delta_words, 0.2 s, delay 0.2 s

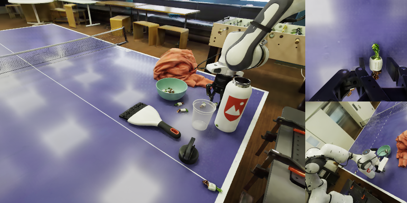R 334 491 677, -7 99 -10, 74 -1 -67, 40. Camera 506, 1 58 81, 100 -2 0

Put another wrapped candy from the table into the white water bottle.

R right 1 tipaway 0 close 40
